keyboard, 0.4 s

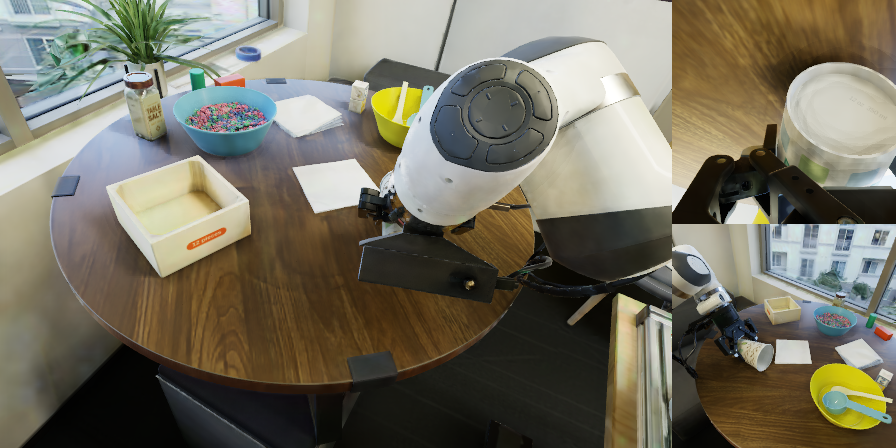R 136 371 421, 10 79 60, -99 0 16, 73. Camera 400, 6 67 74, 100 -10 0

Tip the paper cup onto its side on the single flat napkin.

> f7 i1 x1
